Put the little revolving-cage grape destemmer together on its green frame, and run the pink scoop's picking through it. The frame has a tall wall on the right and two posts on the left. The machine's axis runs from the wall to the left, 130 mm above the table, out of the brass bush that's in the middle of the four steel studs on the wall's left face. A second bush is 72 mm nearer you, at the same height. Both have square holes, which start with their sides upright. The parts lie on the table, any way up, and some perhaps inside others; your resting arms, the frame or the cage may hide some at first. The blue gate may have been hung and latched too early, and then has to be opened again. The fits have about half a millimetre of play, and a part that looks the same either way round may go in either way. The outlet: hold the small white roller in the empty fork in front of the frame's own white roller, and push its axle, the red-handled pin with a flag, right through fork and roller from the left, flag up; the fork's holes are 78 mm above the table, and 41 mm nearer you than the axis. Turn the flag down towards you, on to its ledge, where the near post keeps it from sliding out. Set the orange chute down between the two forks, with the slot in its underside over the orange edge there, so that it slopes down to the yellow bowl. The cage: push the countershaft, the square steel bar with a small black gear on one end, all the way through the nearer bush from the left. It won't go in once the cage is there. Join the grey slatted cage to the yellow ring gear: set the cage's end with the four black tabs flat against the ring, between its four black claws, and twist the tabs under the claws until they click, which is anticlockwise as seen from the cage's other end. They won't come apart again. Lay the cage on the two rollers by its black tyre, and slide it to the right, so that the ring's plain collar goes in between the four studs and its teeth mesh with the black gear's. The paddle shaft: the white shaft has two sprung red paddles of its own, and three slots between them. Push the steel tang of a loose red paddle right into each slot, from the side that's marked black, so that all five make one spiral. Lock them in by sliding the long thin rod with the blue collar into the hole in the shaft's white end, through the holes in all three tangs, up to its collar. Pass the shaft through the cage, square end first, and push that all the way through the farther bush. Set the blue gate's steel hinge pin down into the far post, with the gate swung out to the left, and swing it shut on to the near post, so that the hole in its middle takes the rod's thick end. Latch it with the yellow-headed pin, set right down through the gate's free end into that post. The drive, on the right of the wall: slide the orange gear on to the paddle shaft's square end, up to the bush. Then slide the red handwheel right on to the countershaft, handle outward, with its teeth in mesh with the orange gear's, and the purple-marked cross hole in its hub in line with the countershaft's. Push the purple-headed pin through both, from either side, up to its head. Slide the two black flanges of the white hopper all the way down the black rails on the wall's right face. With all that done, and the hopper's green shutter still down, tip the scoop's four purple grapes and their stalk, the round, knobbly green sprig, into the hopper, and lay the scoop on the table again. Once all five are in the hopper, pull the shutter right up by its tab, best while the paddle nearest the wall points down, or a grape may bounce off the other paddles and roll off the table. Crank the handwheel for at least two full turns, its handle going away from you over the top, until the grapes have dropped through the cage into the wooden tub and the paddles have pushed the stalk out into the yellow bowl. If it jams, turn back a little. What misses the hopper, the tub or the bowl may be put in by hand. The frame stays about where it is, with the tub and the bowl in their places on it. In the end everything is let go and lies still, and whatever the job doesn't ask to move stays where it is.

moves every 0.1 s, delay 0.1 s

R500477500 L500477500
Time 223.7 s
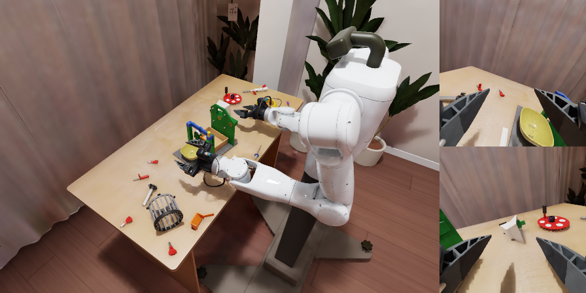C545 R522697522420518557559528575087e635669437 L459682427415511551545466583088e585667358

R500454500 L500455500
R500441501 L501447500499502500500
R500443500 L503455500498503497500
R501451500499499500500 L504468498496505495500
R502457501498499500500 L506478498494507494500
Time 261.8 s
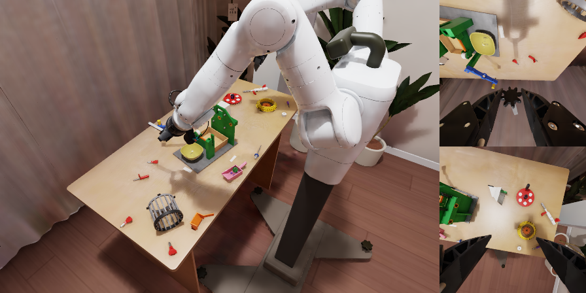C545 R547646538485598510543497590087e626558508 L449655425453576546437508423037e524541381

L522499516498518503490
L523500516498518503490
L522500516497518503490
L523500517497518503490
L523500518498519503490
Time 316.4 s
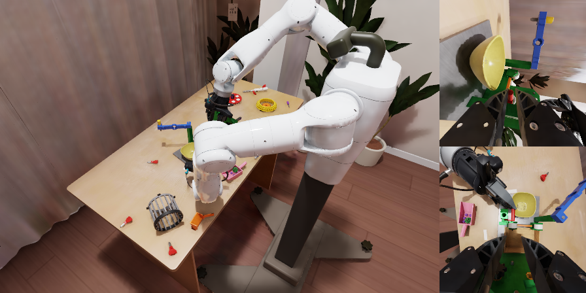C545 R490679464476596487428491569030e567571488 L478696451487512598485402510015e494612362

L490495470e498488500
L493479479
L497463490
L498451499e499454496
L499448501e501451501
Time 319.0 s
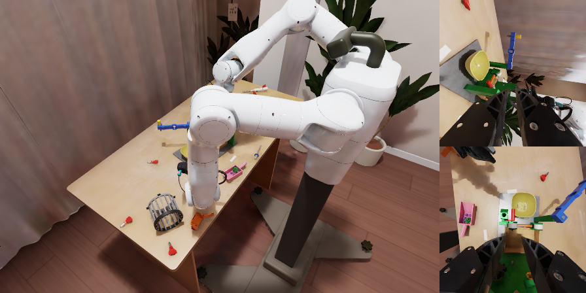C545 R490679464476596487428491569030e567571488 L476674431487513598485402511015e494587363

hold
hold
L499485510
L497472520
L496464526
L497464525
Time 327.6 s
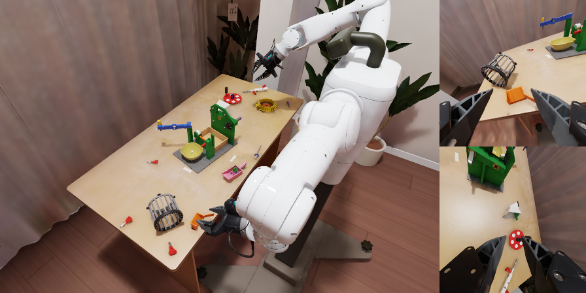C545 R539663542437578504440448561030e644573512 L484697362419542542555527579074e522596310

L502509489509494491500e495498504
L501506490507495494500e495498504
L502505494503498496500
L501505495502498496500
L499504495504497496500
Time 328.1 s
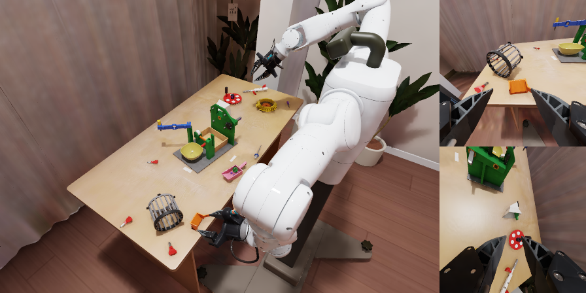C545 R539663542437578504440448561030e644573512 L485700357421547540549508587074e521595311

L500504494505497496500
L500504493505496495500
L500504494504497496500
L499501497
hold
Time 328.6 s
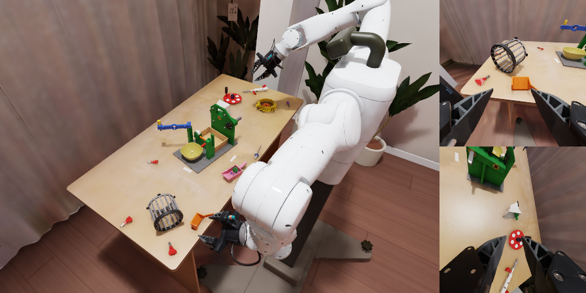C545 R539663542437578504440448561030e644573512 L485702355422549539544498590074e520594311

hold
hold
hold
L497502502500500500460
L495503503500500500460
L494504505500500500460
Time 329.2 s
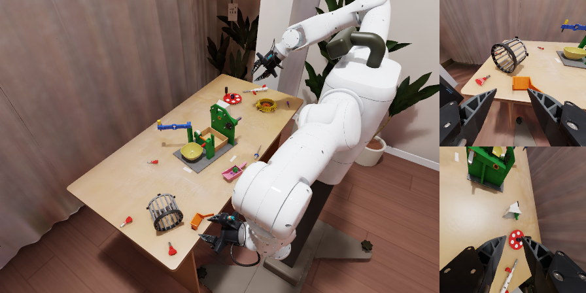C545 R539663542437578504440448561030e644573512 L484703355423550539544498590052e520594311

L493504505500500500472
L493504505500499501485
L493504505500499501495
L491505506
L490505506
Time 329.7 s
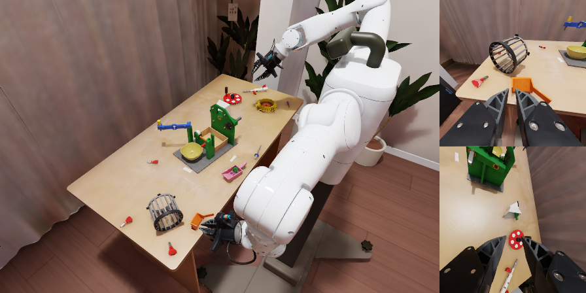C545 R539663542437578504440448561030e644573512 L481705358422550538544499590015e521597310

L493503504
L494502504
L493503504
L493503504
L494504503
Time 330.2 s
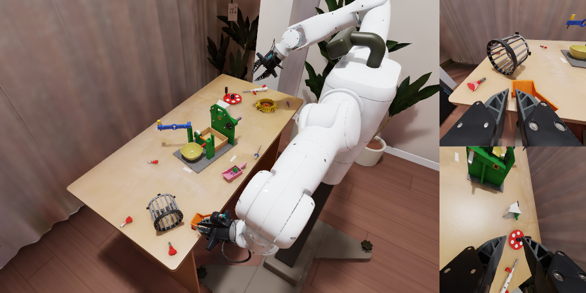C545 R539663542437578504440448561030e644573512 L478707359422550538544499590015e522599309

L494504504
L494503504
L496501502
hold
hold
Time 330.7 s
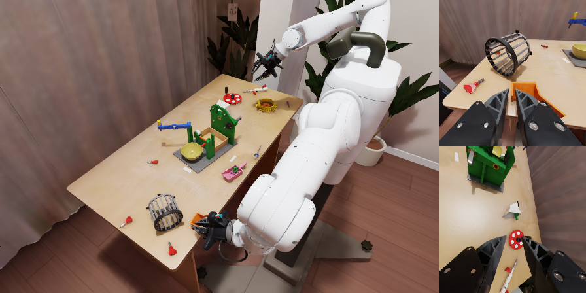C545 R539663542437578504440448561030e644573512 L475708360422550538544499590015e523601309

hold
L500500501500500500485
L500500501500500500485
hold
hold
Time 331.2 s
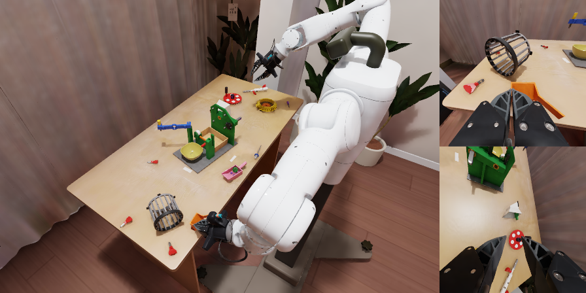C545 R539663542437578504440448561030e644573512 L475708360422550538544499590002e522600309

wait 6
L500487502499501500498
L500474503498502501498
L500476507494508504498
L502485511490512506498
L502489512489513507498
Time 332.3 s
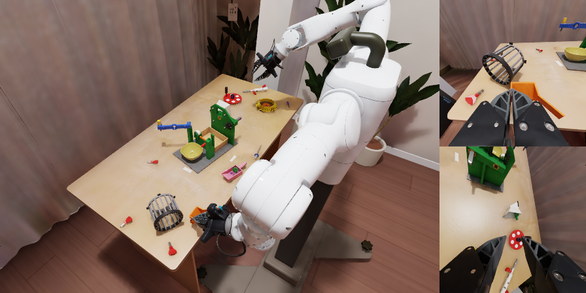C545 R539663542437578504440448561030e644573512 L475700363423549542552509585002e520593311

L501488515490514508498
L500488514490514508498
L500488514489513507498
L500488514489513508498
L500487515490514508498
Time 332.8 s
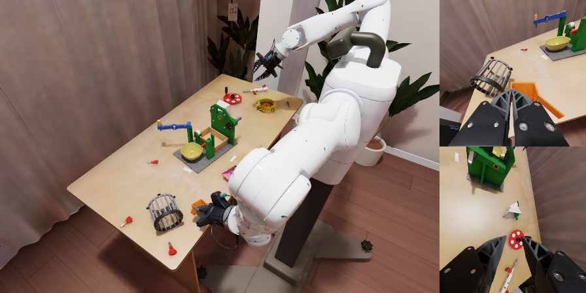C545 R539663542437578504440448561030e644573512 L476695371428548551568531567002e518588313

L499488514489514508498e492485511
L499487515489514508498e491484513
L502489515489514507498
L501489514489513508498
L500488515490513508498
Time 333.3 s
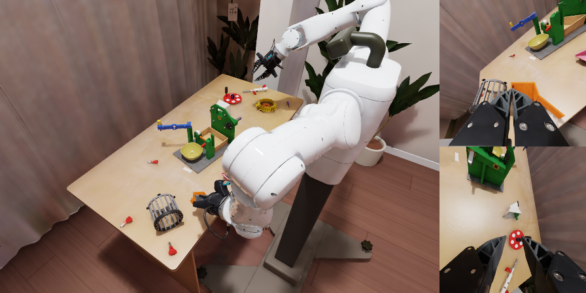C545 R539663542437578504440448561030e644573512 L476688378435549558575552540003e515580318

L501488515490514507498
L501489515489514508498
L500489515489514508498e492482519
L500489516490514508498e492482521
L501490515490515508498
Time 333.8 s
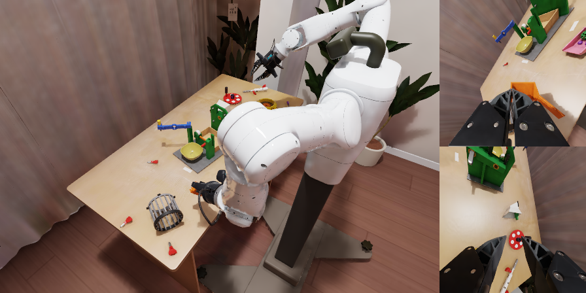C545 R539663542437578504440448561030e644573512 L476683386443552564572568509003e513572325

L502491514491514508498
L501492514490514509498
L501493515490514509498
L501493515491515509498
L501494515492515509498
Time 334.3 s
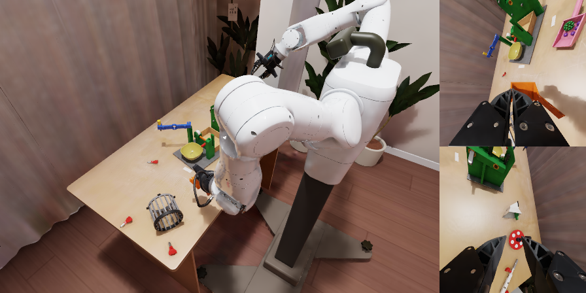C545 R539663542437578504440448561030e644573512 L476678394452555568559578479003e511565333

L500494514492514509498e495489522
L499495514491514510498e495489524
L500496514491515510498
L500496514492515510498
L499496513493514511498
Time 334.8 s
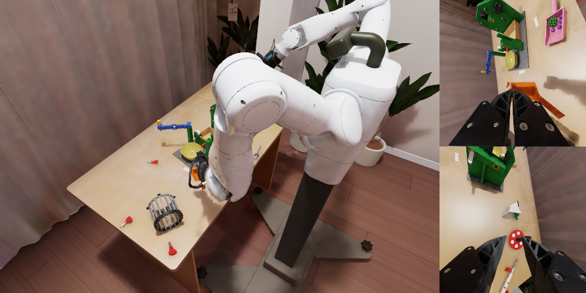C545 R539663542437578504440448561030e644573512 L477675402461557572535582454003e510560342

L500497513493514510498
L500498514493515510498
L499498514493515511498
L499498513493515510498
L500498514493515510498e499493526
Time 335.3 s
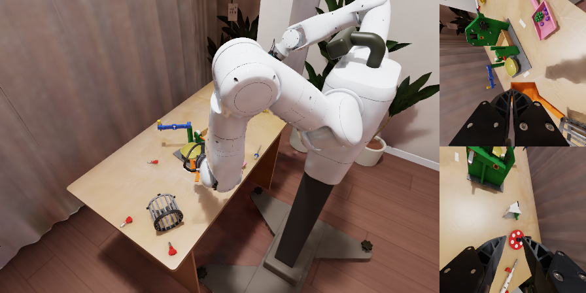C545 R539663542437578504440448561030e644573512 L477673409469559574505579439003e509557351

L499498514493515511498e500493527
L501499514493515510498
L499499513493515510498
L499499514493515510498
L499499514494515511498
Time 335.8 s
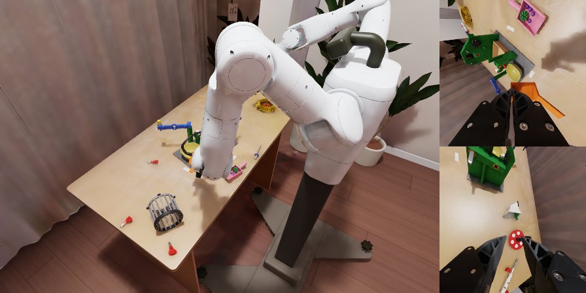C545 R539663542437578504440448561030e644573512 L477672417478563574473569433003e509554363

L500500514494516510498
L499501514494516509498
L498500514495516510498
L499501514495516510498
L500502514496516509498
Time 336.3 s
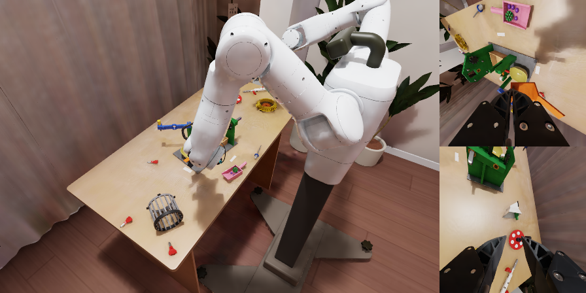C545 R539663542437578504440448561030e644573512 L478671424488567573442555440003e510553373

L499502515496516509498
L499503514496516509498
L499502515497517509498
L500503515497517508498
L499504515497517508498
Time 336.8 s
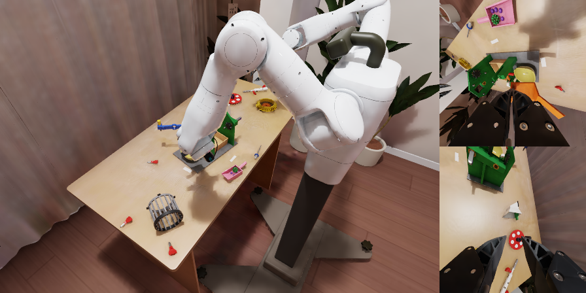C545 R539663542437578504440448561030e644573512 L478672432499571571419541458003e511554383

L500505515497517508498
L499505515498517508498
L500505515498518508498
L499506514498518507498
L500506515498518507498
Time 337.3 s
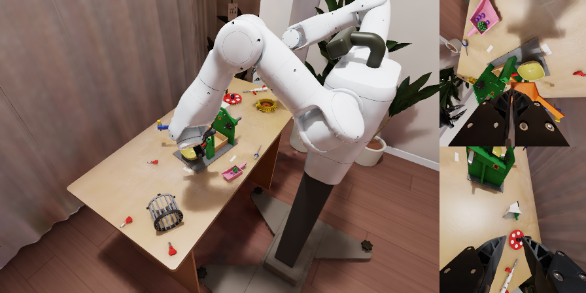C545 R539663542437578504440448561030e644573512 L478674439511574566405527485003e511558392

L499506515498518507498
L500506515498518507498
L499506515498518507498
L500507516498519507498
L500507516499518507498
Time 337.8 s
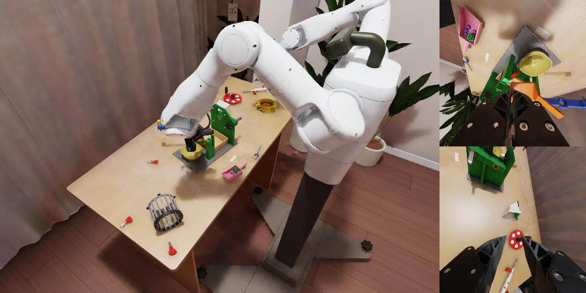C545 R539663542437578504440448561030e644573512 L479676446522578558403515517003e511563400

L500506515499518506498
L500506515498518506498
L499506516498518507498
L500507516498519507498
L500507516499518507498
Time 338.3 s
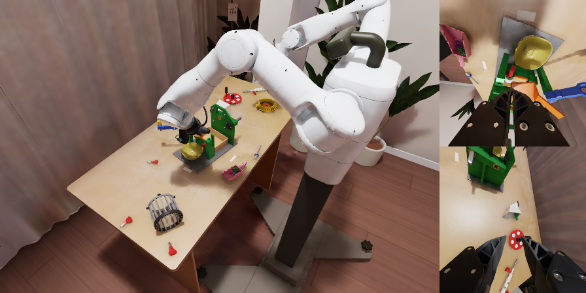C545 R539663542437578504440448561030e644573512 L479679454532583546414504551003e512571408

L500507515499518507498e501514509
L500513510499512505498
L500516508500506502498
L501517503499503501498
L500511502
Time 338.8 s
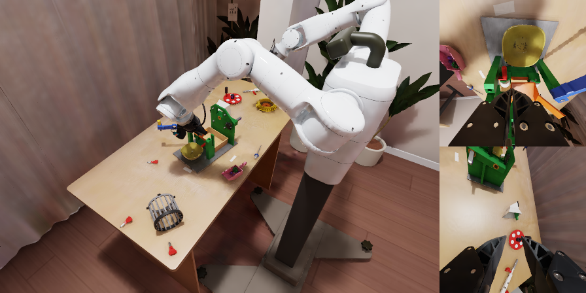C545 R539663542437578504440448561030e644573512 L479685458533586539425499566003e512577411

L500509501
L499509500
L500509500
L499508500
L499508500
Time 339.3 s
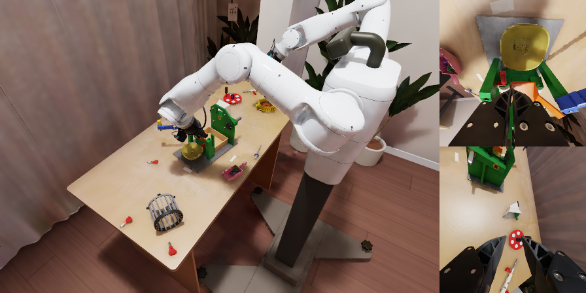C545 R539663542437578504440448561030e644573512 L479689459533586538425499567003e511580412

L499509500
L499506500
L499503500
hold
hold
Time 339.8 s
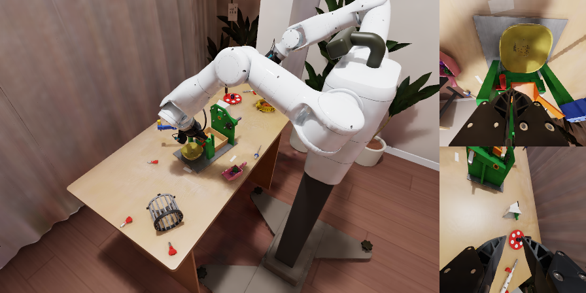C545 R539663542437578504440448561030e644573512 L479691459533586538426499567003e511582412

hold
hold
hold
hold
hold
hold
